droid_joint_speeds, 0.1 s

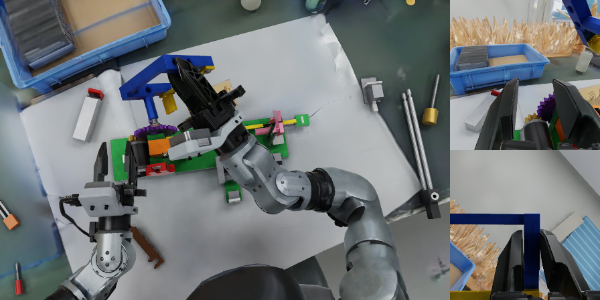R joints -57 -24 40 -27 -20 45 -15, 368 4 306, 84 36 40, -7 -68 73, 14. L joints -57 85 -88 -31 -62 -40 42, 321 135 168, 96 -28 -2, -27 -96 5, 33. Camera 155 4 824, 17 -5 -98, -30 -95 0

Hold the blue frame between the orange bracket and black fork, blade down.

[0.00, 0.00, 0.00, 0.00, 0.00, 0.00, 0.00, 1.00, 0.09, -0.47, 0.11, -0.20, 0.14, -0.22, 0.67, 0.59]
